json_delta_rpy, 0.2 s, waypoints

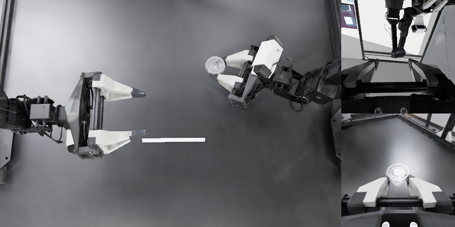R 165 -109 37, 41 85 -34, 90 -43 0, 33. L 11 61 210, 1 -100 3, 99 1 -11, 66. Camera -152 9 781, 27 -1 -96, -1 -100 0

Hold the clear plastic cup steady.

{"right": {"position": {"x": -40.3, "y": 12.6, "z": 43.8}, "rotation": {"roll": 3.9, "pitch": -0.4, "yaw": 4.9}, "grip": 0.45}, "left": {"position": {"x": -0.5, "y": -2.8, "z": -0.8}, "rotation": {"roll": -0.1, "pitch": 0.0, "yaw": 0.0}}}
